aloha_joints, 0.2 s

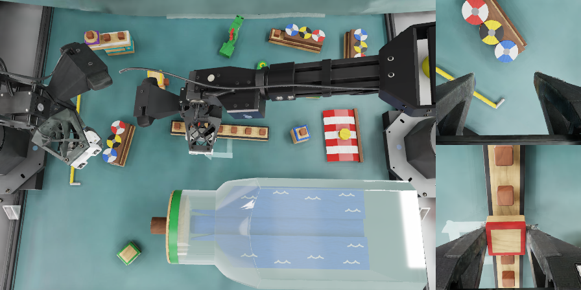R joints -5 36 -12 -1 66 -2, 48 27 39, 0 0 -100, 100 -6 0, 30. L joints 0 -28 49 1 58 -44, 0 237 141, 0 -17 -99, -73 -67 11, 49. Camera -126 4 667, 21 -1 -98, 1 -100 1
[-0.004, -0.485, 0.853, 0.014, 1.018, -0.764, 0.75, -0.093, 0.620, -0.203, -0.017, 1.149, -0.029, 0.47]

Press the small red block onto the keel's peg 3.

[-0.004, -0.485, 0.853, 0.015, 1.018, -0.764, 0.76, -0.095, 0.636, -0.204, -0.018, 1.143, -0.023, 0.00]
